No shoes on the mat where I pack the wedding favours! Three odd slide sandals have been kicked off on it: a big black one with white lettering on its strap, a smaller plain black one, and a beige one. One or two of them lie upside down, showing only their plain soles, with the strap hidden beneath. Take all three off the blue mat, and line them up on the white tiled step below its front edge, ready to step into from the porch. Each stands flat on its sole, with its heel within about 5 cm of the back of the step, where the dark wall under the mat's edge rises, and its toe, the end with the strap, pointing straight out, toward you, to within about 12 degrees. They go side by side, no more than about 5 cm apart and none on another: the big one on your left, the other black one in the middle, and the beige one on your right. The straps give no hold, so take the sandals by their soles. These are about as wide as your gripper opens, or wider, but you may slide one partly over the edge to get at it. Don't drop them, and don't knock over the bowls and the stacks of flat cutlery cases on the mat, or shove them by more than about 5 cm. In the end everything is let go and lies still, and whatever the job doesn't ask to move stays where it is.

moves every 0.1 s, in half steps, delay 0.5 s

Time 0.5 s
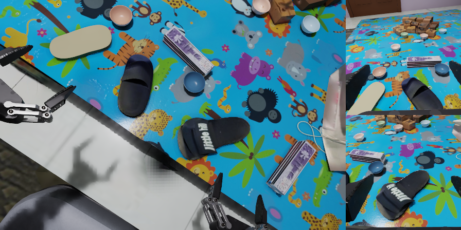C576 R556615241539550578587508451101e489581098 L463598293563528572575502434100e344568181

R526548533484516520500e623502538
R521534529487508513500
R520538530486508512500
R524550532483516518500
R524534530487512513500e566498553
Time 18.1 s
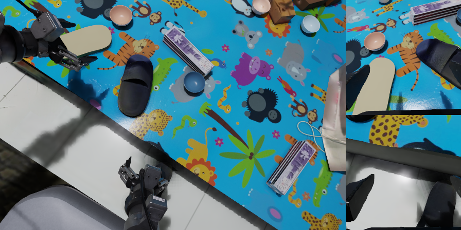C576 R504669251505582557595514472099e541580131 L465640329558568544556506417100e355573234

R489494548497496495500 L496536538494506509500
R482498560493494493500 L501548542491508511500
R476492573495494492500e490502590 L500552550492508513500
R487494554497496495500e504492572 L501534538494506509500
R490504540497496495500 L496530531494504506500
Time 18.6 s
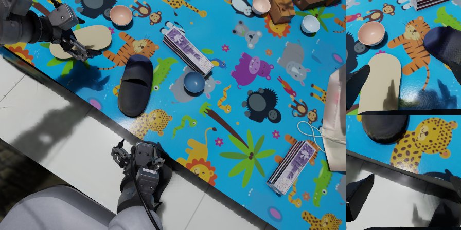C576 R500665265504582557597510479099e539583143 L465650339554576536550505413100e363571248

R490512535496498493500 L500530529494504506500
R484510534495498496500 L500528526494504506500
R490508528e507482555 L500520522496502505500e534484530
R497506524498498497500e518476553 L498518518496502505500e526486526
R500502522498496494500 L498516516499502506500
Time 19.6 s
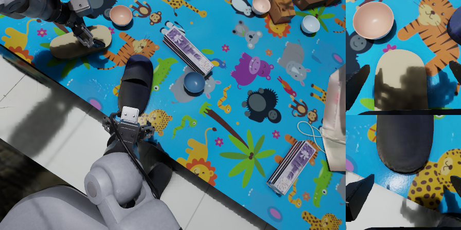C576 R493667283507586551599501484099e536582168 L466665351548585523541501409100e382567265

R499500506 L502502503
hold
Re505494508
Re505494508
R502496503
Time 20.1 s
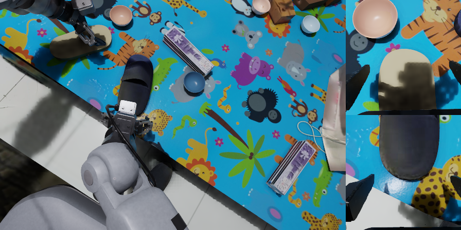C576 R492668286508587549599499485099e537579175 L466667354546586520539501408100e387566268

hold
hold
hold
hold
hold
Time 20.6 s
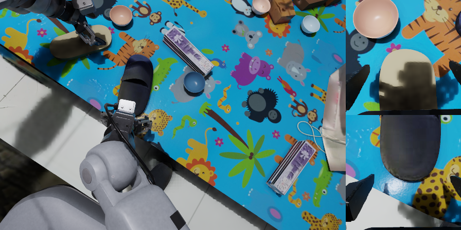C576 R492668286508587549599499485099e537579176 L466668354546586520539501408100e388566268

hold
R499510506
R498520508
R498524508
R497524507e498492518
R499528506e497492521
R500530507
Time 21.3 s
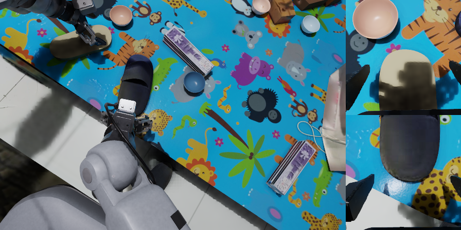C576 R492668287508587549599499484099e537578177 L466668354546586520539501408100e388566268

R503528512
R502524518
R503514519
R503508519
R503504515
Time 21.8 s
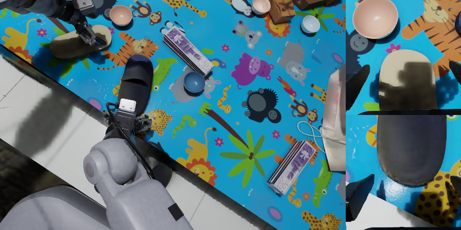C576 R492675288508587549599499484100e535578180 L466668354546586520539501408100e388566268

R501502509
R498500504502498499460
R497500502502498499460e504494509
R498500501499500498460e504494509
R501500502499500498460
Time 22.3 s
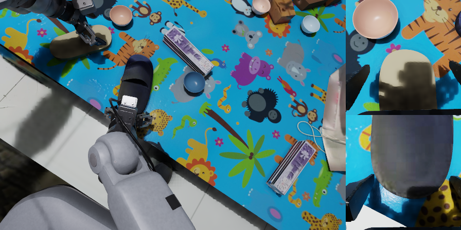C576 R493678292508587549599499484100e533578183 L466668354546586520539501408100e388566268

R501500502500500500460
R500500500500500500460
R500486500
R500470500
R494438499
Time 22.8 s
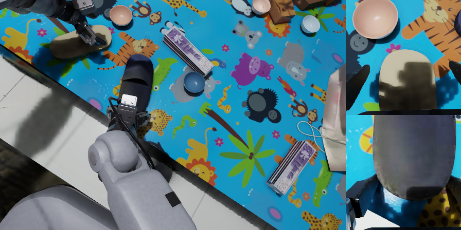C576 R492678293509587549599499485089e533577184 L466668354546586520539501408100e388566268

R492414498
R480396492
R472388483
R476428489
R485470503e513488506
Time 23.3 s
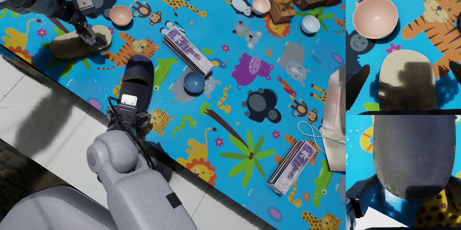C576 R493674291510587548599497484089e535576183 L466668354546586520539501408100e388566268

R498496501e510490508
hold
hold
hold
R507476486507484496490
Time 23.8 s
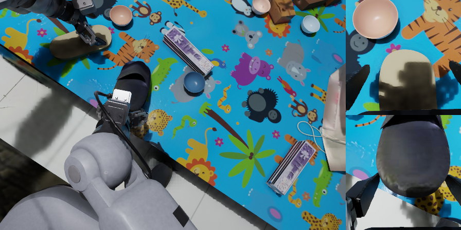C576 R489656288509587549599499485087e540574181 L466668354546586520539501408100e388566268

R515452471514470493490
R519446459517466489490
R511446455517466489490e576438462
R506454448517466489490e571432463
R515456447517466486460
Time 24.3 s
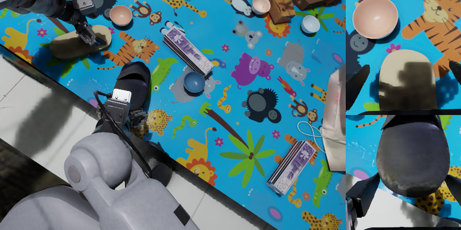C576 R490654288507586551599498489087e545570179 L466668354546586520539501408100e388566268

R515464442516466485460
R516472437516468485460
R515478432515468483460
R500500500500500500460
R500500500500500500475
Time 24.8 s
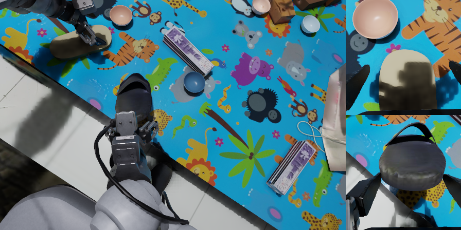C576 R496641277499576565597486518067e561558169 L466668354546586520539501408100e388566268

R496486501507492496492
R510508479
R493500497
R494500499
R497502499
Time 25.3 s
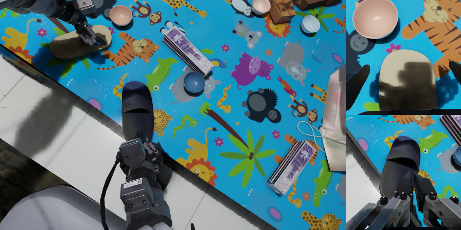C576 R499637270495570571592476530004e569550160 L466668354546586520539501408100e388566268

hold
hold
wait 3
R500530493487506506540
R499560484474512512540
R500542493483510507540
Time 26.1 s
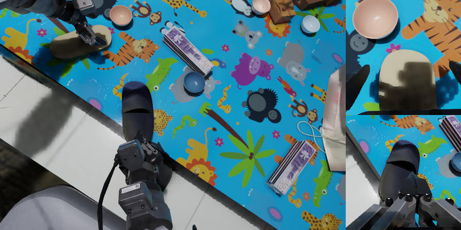C576 R500637268495570572591474532000e569550160 L466668354546586520539501408100e388566268

R503544493483512507540
R500560486475516509540
R504544492483512507540
R503540493484512505533
R502548489480514506520e489504534
R499546491482512505509e488500539
R509526499490506499500
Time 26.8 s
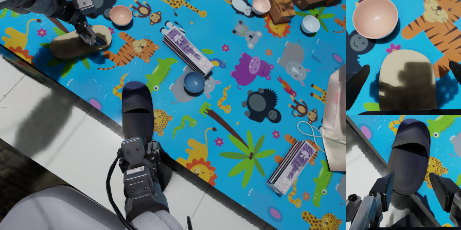C576 R499649265495581558595486527059e566553163 L466668354546586520539501408100e388566268

R508522497491506501500
R503524493489508502500
R502522496491508501500e494492528
R499520496493504500500e498486530
R506516498494502499500
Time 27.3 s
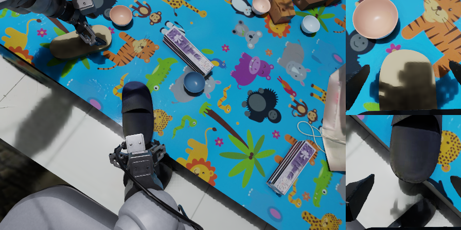C576 R499660262496589545598495518099e563555170 L466668354546586520539501408100e388566268

R506514498494504502500
R502516496494504502500
R502514499494506502500e497490524
R501512497496504501500e498484526
R507504503
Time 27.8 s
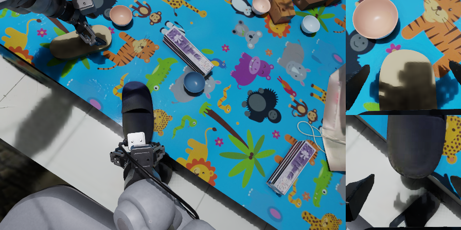C576 R499665261497592538599498513099e561554175 L466668354546586520539501408100e388566268

R504502499
hold
hold
hold
R501508504
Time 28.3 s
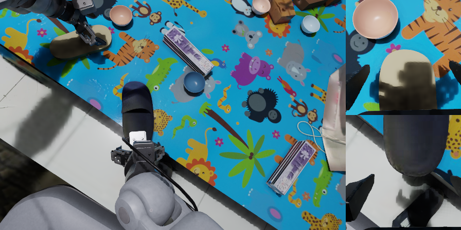C576 R499668260497594534599500510099e561553179 L466668354546586520539501408100e388566268

R502518511
R503526508
R503528501
R501532502e487502520
R498534508e485504524
R502528521
R504522531
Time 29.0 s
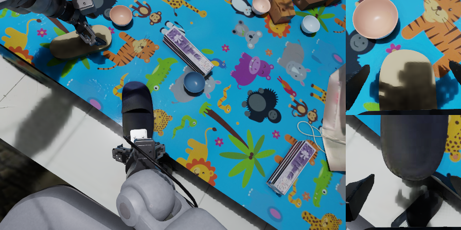C576 R499670262497594534599500510099e560554180 L466668354546586520539501408100e388566268

R501516531
R500510529
R500504522
R499502513
R501502504499502498460
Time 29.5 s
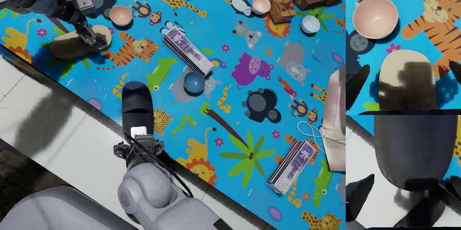C576 R499677266497594534599500510099e556555185 L466668354546586520539501408100e388566268

R498500501500500500460e499494510
R498500501500500500460e500492507
R500500500500500500460
R500500500500500500460
R500486500
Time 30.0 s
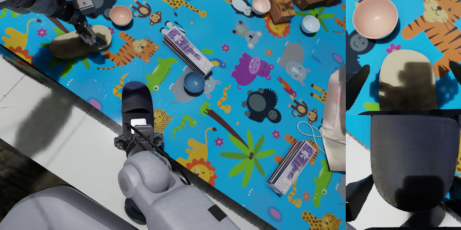C576 R499678270498594534600499510095e553556188 L466668354546586520539501408100e388566268

R500470500
R497438499
R494416499
R483398489503500501460
R477392479503498501460
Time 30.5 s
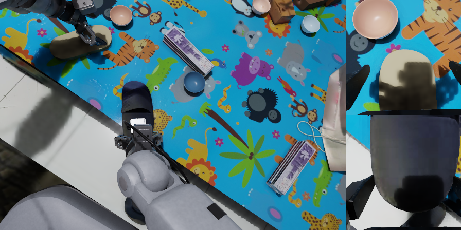C576 R499678270498594534600499510095e554554188 L466668354546586520539501408100e388566268

R478430485502498503460e522464497
R487472499501498502460e508480504
hold
hold
hold
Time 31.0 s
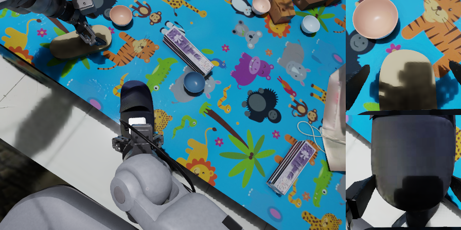C576 R497659266499594533600498509092e559549186 L466668354546586520539501408100e388566268

hold
hold
hold
hold
hold
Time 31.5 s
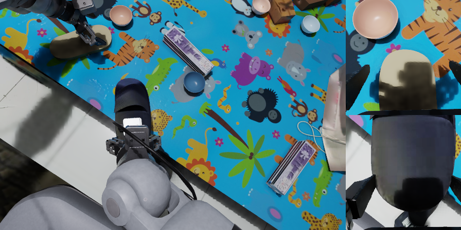C576 R496655266498594534599499510092e562544185 L466668354546586520539501408100e388566268

hold
R512492482504486507490
R523484466506470513490
R539486450503466512490
R533484452503464512490e541432461
R530488451502464511490e532432472
R537492451501464509490
R536494450498466511490
R540498452497466509490
R538500456497466507490
R537502454496466505490
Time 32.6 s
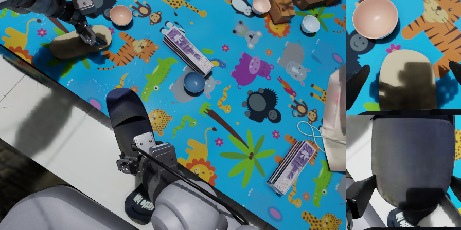C576 R500652257477591534592509538092e571534176 L466668354546586520539501408100e388566268

R537504451493464504490
R539506453492464503490
R536508457494464499490
R532510455494464499490
R530512451493462497490
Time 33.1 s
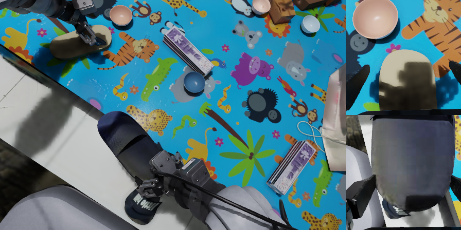C576 R507650243457588520570519569092e575522172 L466668354546586520539501408100e388566268

R531514453495462496490
R530514454497462495490e494502516
R530516454496464493490e494504513
R522518454497464492490
R521520452499462491490
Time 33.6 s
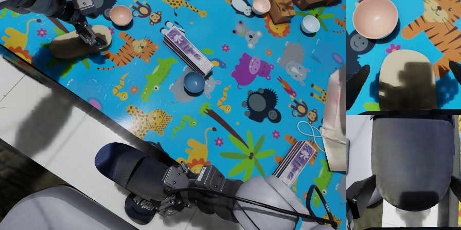C576 R513652232452588501545524586092e574518176 L466668354546586520539501408100e388566268

R522520450499462491490
R521520452501464490490
R521522452502464489490
R520524451503464491490
R519526452505464489490e500504500
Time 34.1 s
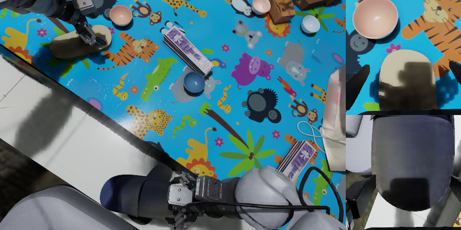C576 R521656219462591482511524597092e572517182 L466668354546586520539501408100e388566268

R519528452507464488490e501506497
R512532453509464492490
R513534451509464492490
R514536452509466489490
R512538453511466491490
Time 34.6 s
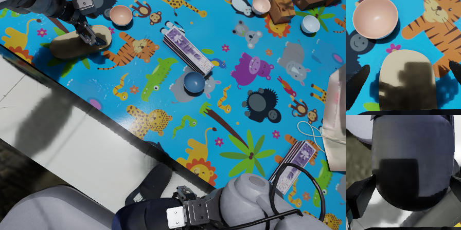C576 R528662209480595476480520596092e570516186 L466668354546586520539501408100e388566268

R512542456512466492490
R513544458513468491490
R511548462514468493490
R509550463514468493490
R512552471516468492490
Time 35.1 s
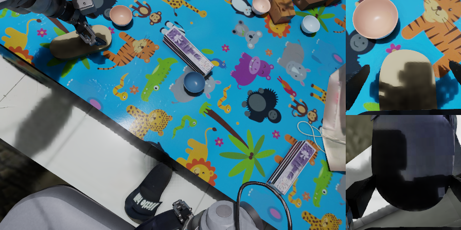C576 R533671201497599483451513586092e569518187 L466668354546586520539501408100e388566268

R508552476517468493490e495548492
R508554483518468495490e492552488
R509556489521472496490
R524550511511484498490
R531542530
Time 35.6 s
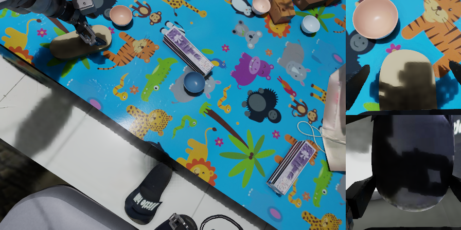C576 R537683195507600501428505569092e568524188 L466668354546586520539501408100e388566268

R535528546
R531532547
R528544539
R527538537
R526542536
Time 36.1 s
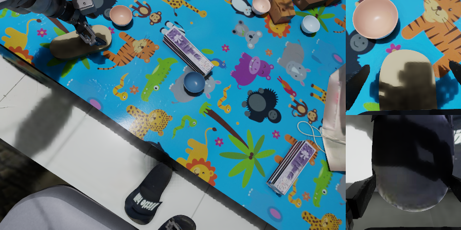C576 R541695197508599514416499554092e565535188 L466668354546586520539501408100e388566268

R525554534
R523548531
R522550526
R521560525
R518554520
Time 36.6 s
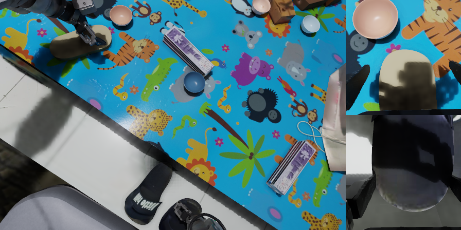C576 R547703207508599515416499554092e561541190 L466668354546586520539501408100e388566268

R513554513501502497460e472556483
R511556509501502497460e470558479
R511552505500502500460
R508538502
R507530500
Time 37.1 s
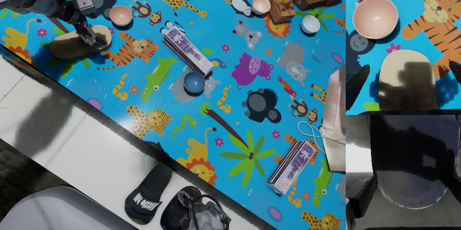C576 R552716215508599515416499554088e554552191 L466668354546586520539501408100e388566268

R506528498
R505524497
R504520495
R504518495
R504514495e492518481
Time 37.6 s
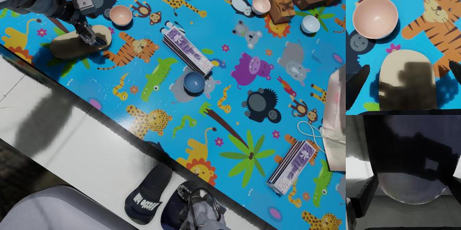C576 R553727217508599515416499554088e547563188 L466668354546586520539501408100e388566268

R504514495e492520481
R506516494
R503516493
R501510494
R501506494
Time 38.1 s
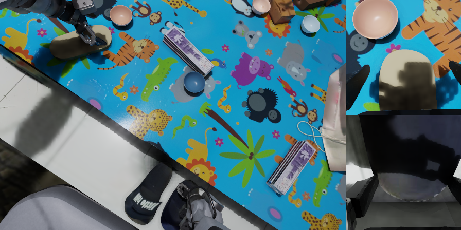C576 R554731218508599515416499554088e543568187 L466668354546586520539501408100e388566268

R500504493
R500504493
R500504493
R500504493
R500504493
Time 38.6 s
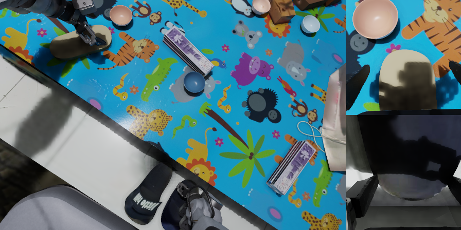C576 R554733218508599515416499554088e541571185 L466668354546586520539501408100e389566268

R500504493
R500504493
R500504493
R500504493
R500504493
R500504493
R500504493502500499514 L502512503
R500504493502500499513 L503524508
R500504493500500500510 L503530508499498498500
R502502492 L500530507
R503492498 L494532502
R506480501 L493532500
R503454505 L489528498
R502432503 L486524497
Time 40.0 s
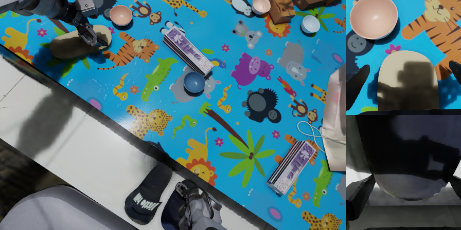C576 R554734218508598515416499554099e542570185 L467671355547586520539500408100e392566268

R492426496e570428494 L487514499
R483426489e563432487 L491506497
R475428488 L493502497
R479452497 L493502497
R486456497505512508500 L493502500
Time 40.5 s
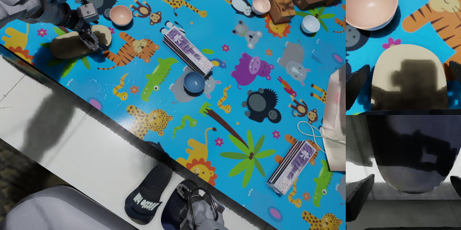C576 R555726217510598515416500555099e548564185 L466678355547586520540500408100e398567268

R493448493510526515500 L496500501
R496438498513532520500 L496500501500498500460
R489436505514530522500 L497500502501498502460
R487436506513530523500 L497484502500500500460
R489438505510532522500 L498470501500500500460
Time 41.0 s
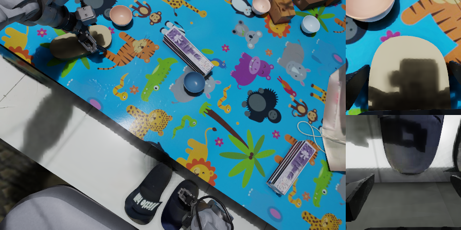C576 R552711215507598516418497557099e562549181 L464679354547586520539500408100e398567268

R488436508510530522500e531466427 L496440498500500500460
R487436509511530524500e524468424 L500418493
R488436510509532525500 L496400483
R487438513507530524500 L492392474
R492460513504516514500 L498432479
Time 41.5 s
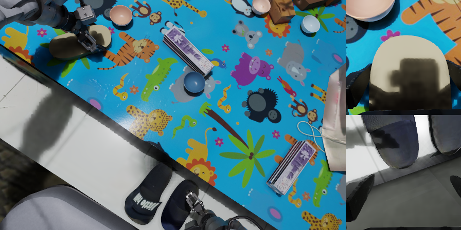C576 R551696214495597526440477577099e572538167 L463677354546587520540500408092e393567267

R498486508 L507474493
R496496505 L506500494
R499498503
R499498503
R501498504
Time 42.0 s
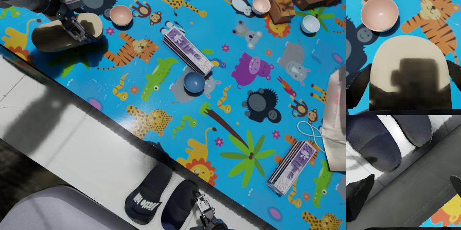C576 R549682215485593534466463586099e577531153 L460656351546586520540500408092e377564266

R501498504
hold
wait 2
R492474498503510512500 L516476470497504485490
R486448497505518526500 L531452439493508471490
R487436499503522529500 L532442424492512467490
